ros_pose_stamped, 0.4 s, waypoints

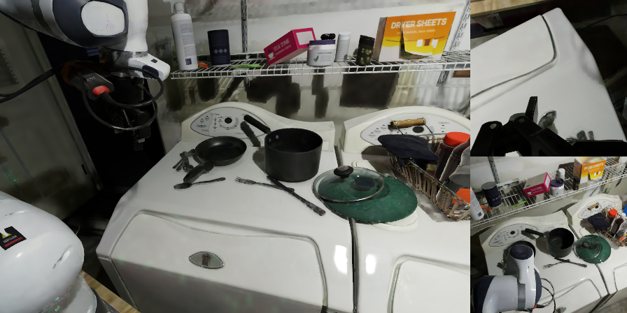R 290 113 226, -9 26 -96, 22 95 23, 84. Camera -17 -374 460, 74 45 -50, 48 -87 -6
pose: {position: {x: 0.2903, y: 0.1127, z: 0.2258}, orientation: {x: -0.106, y: -0.985, z: -0.125, w: 0.060}}
gripper: {position: 0.0844}

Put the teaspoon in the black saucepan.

pose: {position: {x: 0.4426, y: 0.1799, z: 0.1544}, orientation: {x: -0.001, y: -0.999, z: -0.044, w: 0.024}}
